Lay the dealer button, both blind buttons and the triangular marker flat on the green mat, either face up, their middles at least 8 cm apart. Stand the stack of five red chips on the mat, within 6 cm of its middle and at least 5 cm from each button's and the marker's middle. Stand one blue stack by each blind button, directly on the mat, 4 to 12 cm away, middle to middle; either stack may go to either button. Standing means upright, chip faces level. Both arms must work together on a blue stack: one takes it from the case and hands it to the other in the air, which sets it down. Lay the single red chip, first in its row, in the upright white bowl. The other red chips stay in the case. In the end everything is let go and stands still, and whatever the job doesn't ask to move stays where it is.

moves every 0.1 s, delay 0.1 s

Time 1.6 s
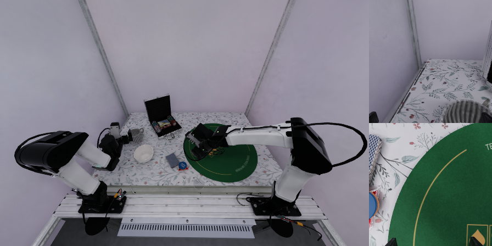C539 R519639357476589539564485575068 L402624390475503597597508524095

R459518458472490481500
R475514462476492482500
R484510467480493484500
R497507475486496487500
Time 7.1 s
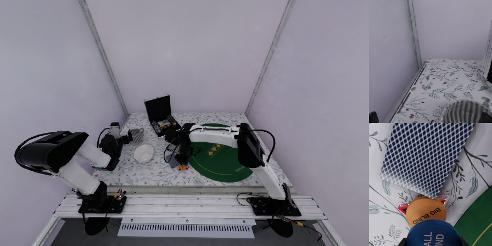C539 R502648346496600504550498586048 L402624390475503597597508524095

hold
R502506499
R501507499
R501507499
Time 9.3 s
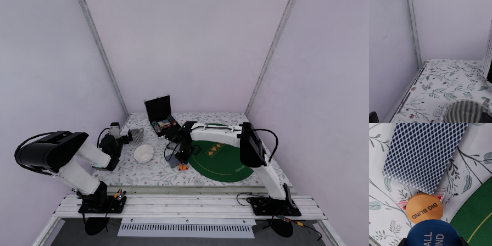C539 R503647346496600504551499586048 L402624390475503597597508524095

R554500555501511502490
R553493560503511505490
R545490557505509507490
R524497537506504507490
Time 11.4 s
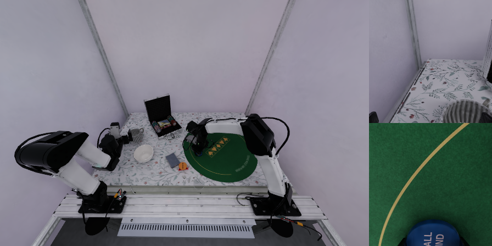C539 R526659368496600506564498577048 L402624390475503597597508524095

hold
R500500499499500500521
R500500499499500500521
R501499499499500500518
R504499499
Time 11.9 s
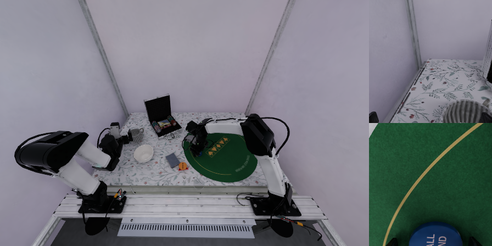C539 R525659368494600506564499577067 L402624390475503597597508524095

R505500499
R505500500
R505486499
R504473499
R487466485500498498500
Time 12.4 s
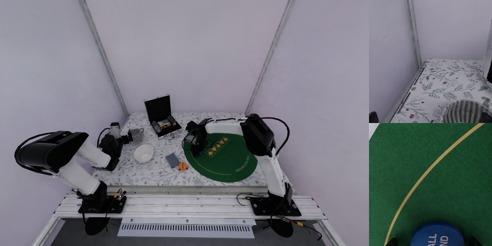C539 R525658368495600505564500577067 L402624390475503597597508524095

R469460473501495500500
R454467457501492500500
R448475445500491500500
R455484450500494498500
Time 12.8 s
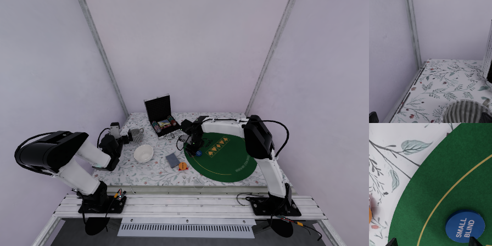C539 R514649360493600505556500583067 L402624390475503597597508524095

R463494458499497497500
R476501472499500496500
R485502482499502496500
R495501492500504496500
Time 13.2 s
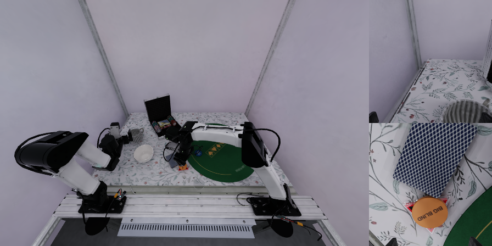C539 R500646345491600504547501588067 L402624390475503597597508524095

R499499499500505497500
R502499502501505498500
R503501503501504498500
R502501503501504498500
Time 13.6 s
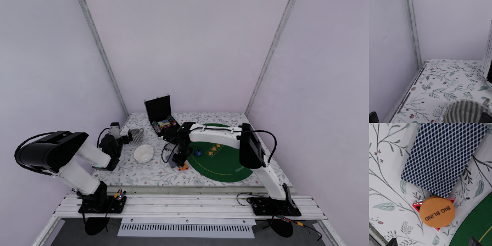C539 R499646343493600503548501588067 L402624390475503597597508524095

R502501503501503498500
R502501503501503498500
R501501503
R501500502
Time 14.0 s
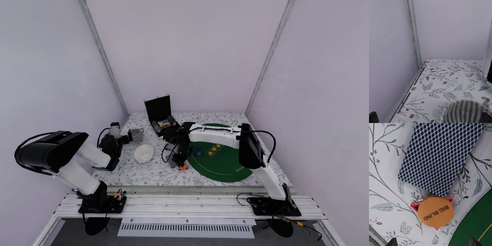C539 R500646344494600504550500586067 L402624390475503597597508524095

hold
hold
hold
hold
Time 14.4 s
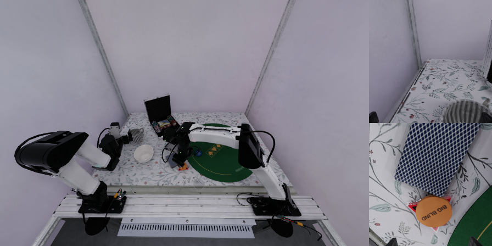C539 R500646344495600504551499586067 L402624390475503597597508524095

R500512501
R500525502
R501531502
R500533501
R497527502
R495522502501499503500
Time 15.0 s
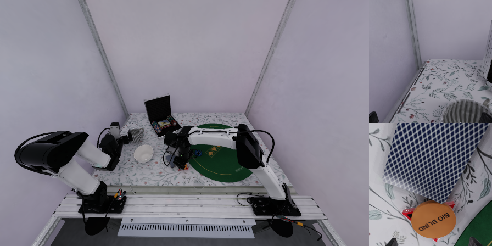C539 R501653344497600504551499586067 L402624390475503597597508524095

R496515502
R497511501
R497507501
R498506501
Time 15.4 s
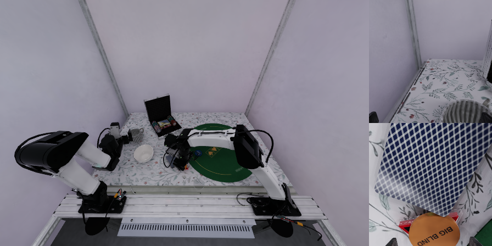C539 R501656344495600504551499586067 L402624390475503597597508524095

R499506500
R500506500
R500506500
R500504500
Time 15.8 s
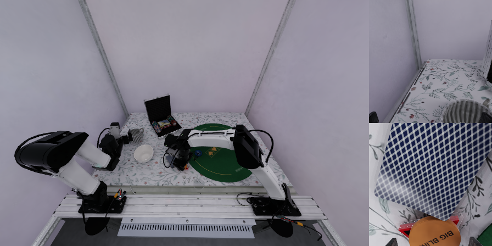C539 R500657344495600505551499586067 L402624390475503597597508524095

hold
hold
hold
hold
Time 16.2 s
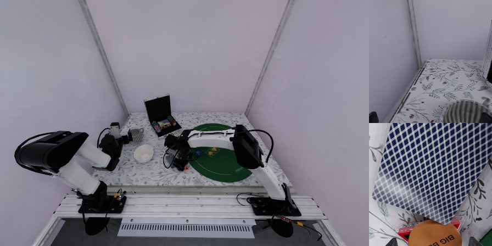C539 R500657344494600505551499586067 L402624390475503597597508524095

hold
R501500499499499499468
R501500499499500499468
R501500499499500499479
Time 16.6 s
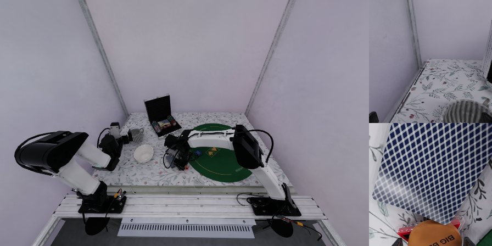C539 R500657344494600505551499586053 L402624390475503597597508524095

R501500499500500499489
R501500499500500499489
R501500499500500500489
R505487499
R509475499
R512468498
R513461499
R509462501
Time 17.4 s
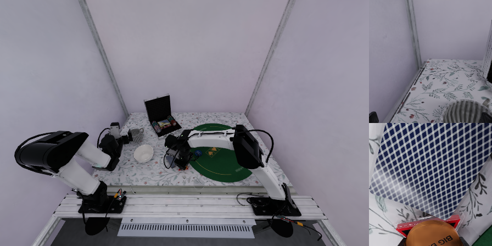C539 R502657343497600504550498586048 L402624390475503597597508524095

R503465503502500504490
R499470503502500505490
R497474503502500505490
R497476503502501505490
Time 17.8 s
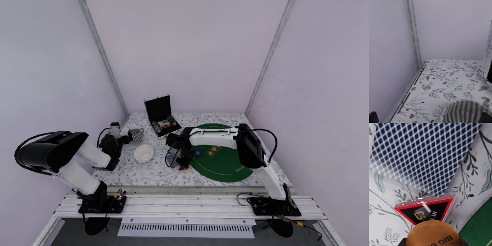C539 R505654343499600503550498586048 L402624390475503597597508524095

R496476504502501505490
R496477504503501505490
R496482504502501504490
R499491502
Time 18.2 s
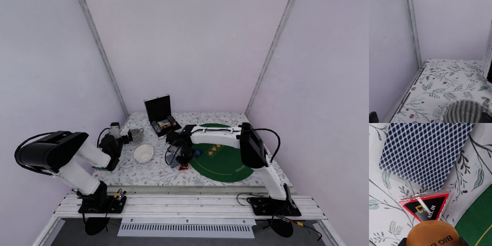C539 R504649344496600504550499586048 L402624390475503597597508524095

hold
R502507499
R501507499
R501507499
R501507499
R501507499
R501507499
R501506499
R501506499
R501506499
R516507498500501499490
R531506497500503499490
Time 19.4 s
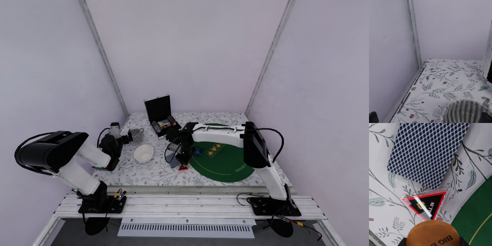C539 R504647344494600505551499586048 L402624390475503597597508524095

R554504495500506500490
R563488499503509505490
R565477503506510510490
R564477504507510511490
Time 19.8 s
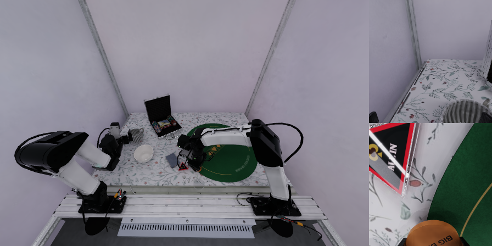C539 R525654340505600500555498583048 L402624390475503597597508524095

R564485503506510510490
R567493502505509508490
R570496501504508506490
R571495500505507506490
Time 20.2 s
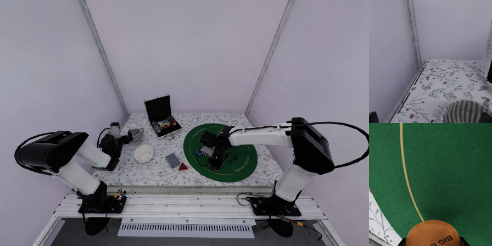C539 R550651339501600502567498575048 L402624390475503597597508524095

R562500500505505506490
R554506500505503505490
R530516502504499504490
R511523503503496503490
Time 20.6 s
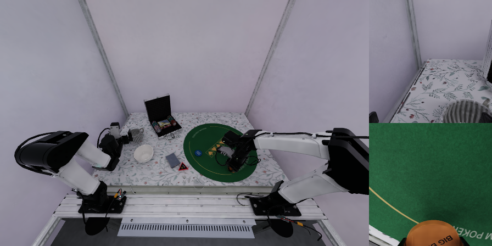C539 R572652337499600504575498566048 L402624390475503597597508524095

R496521506503495503490
R491518507504496504490
R491510507504496504490
R492505506504497504490
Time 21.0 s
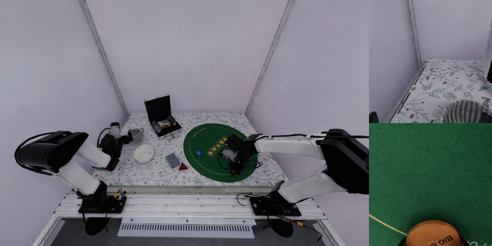C539 R575658337499600503575499567048 L402624390475503597597508524095

R493501506503497503490
R494500505503497502490
R495501503502497502490
R496500502502497502490
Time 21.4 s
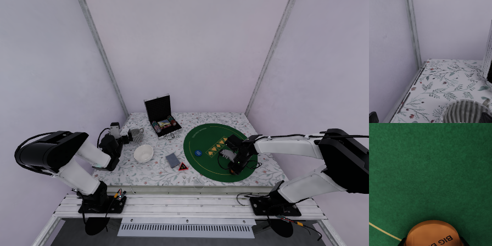C539 R574659338497600505574499567048 L402624390475503597597508524095

R496500503502497502490
R496500502502498502490
R496500502
R496500503
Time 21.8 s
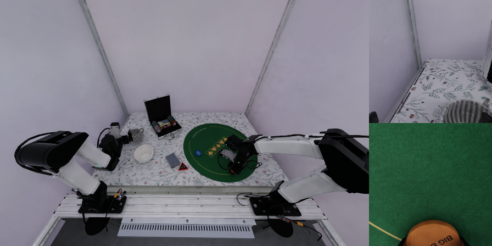C539 R574659338497600505573499568048 L402624390475503597597508524095

R496500503
R496500502
R496500502
R496500503
R496500503501500501521
